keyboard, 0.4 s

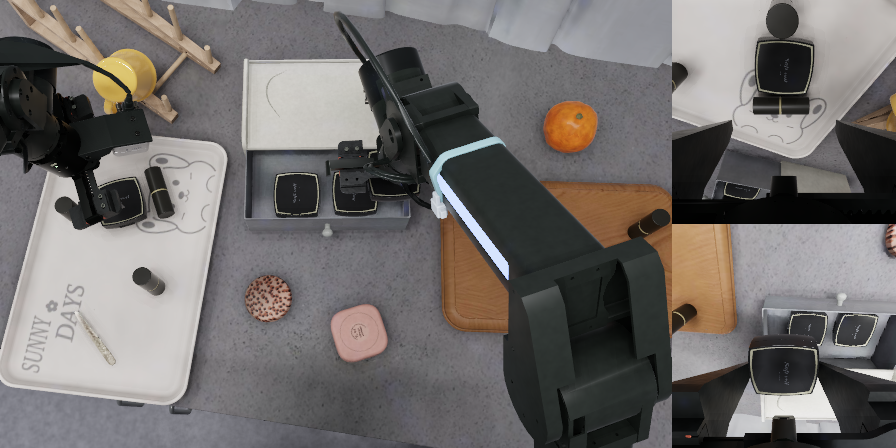R 76 746 291, -3 98 20, -100 -2 -7, 67. L -295 772 299, 17 98 8, -36 -1 93, 88. Camera 890, 0 96 29, 100 0 0

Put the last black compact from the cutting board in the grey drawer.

R> a24 f10 w10 e1 x12 L> a12 f27 e1
